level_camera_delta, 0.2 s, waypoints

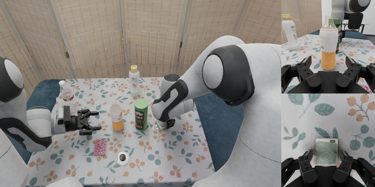R 132 812 573, -1 100 0, 44 1 -90, 67. L -214 729 524, 93 21 30, 30 -1 -95, 85. Camera 832, 0 71 70, 100 0 0

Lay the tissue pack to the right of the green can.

R516416498500501499509 L501500500501501500501
